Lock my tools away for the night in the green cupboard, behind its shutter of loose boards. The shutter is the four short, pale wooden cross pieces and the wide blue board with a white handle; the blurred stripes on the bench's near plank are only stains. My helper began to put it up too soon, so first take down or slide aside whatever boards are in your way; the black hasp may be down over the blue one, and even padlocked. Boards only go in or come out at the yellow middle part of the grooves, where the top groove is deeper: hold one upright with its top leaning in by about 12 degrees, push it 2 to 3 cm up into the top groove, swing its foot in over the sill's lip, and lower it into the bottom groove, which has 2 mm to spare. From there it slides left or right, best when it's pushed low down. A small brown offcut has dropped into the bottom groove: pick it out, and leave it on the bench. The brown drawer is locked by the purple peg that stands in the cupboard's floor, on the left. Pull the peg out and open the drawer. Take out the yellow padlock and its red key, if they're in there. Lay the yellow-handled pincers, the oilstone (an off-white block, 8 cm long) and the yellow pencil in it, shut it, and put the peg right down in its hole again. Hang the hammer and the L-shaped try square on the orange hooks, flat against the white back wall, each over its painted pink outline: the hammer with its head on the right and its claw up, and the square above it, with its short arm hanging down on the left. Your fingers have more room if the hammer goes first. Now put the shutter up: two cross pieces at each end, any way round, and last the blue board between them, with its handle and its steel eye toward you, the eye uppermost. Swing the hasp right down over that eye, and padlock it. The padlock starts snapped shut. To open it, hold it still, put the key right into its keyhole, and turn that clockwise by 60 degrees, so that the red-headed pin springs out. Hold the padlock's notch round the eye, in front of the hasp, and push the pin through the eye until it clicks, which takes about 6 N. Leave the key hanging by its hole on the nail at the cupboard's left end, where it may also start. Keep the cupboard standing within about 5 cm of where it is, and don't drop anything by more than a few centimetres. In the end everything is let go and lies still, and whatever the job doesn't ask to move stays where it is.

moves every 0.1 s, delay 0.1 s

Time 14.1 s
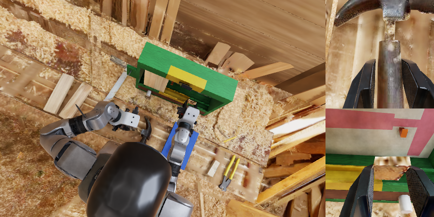C574 R559685305534525591594493467033e531676219 L499704277546586479473491404026e440664265

R496500492 L503489506
R495501491 L502489505
R496501492 L502489506
R496502493 L502490506
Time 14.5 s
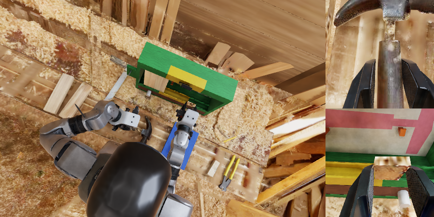C574 R559684303534525591594493467033e530676217 L499703277547586479473491404026e440664266

R496502493 L502490506
R496502493 L502491506
R497502493 L502491506
R497502495 L503492506
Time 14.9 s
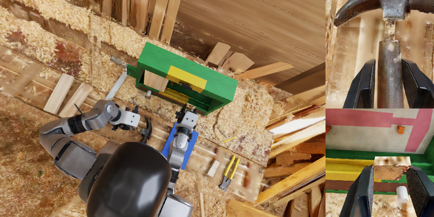C574 R558684301534525591594493467033e529676215 L499701278547586479473491404026e440664266

R498502497 L502493506
R498503498 L502494505
R499504498 L502494505
R499503498 L502494505
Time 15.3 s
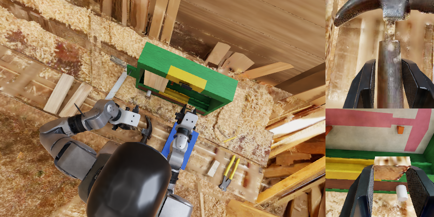C574 R558683300533525591594492467033e529676214 L499701278547586479473492404026e440664266

R499503498 L502495505
R499503499 L502496505
R499502500 L501497503
L501498502
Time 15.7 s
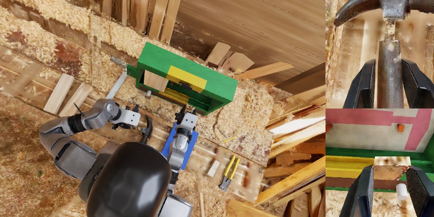C574 R558684300533525591594492468033e529676214 L499699279548586481473493404026e440663267

hold
hold
hold
hold
hold
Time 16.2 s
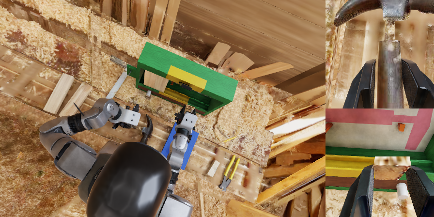C574 R557684300533526591594492468033e529676214 L500699279548586481473494404026e440663267

hold
R513506494494500502490 L506496500505500497490
R526512488487501505490 L511491500510500494490
R523509490489501505490 L510492500509500495490
R525510489488502506490 L510493501511500495490
R528512487485501507490 L512492501512500494490
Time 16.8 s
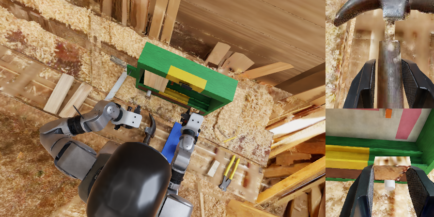C574 R564688297532539587595492469033e535676216 L503697279553584489472504404026e440664266

R535515484482501508490 L516489500516501491490
R536517481480502509490 L517488500516501490490
R536519481480502509490 L518488500516502490490
R536520480480502510490 L519486501516502490490
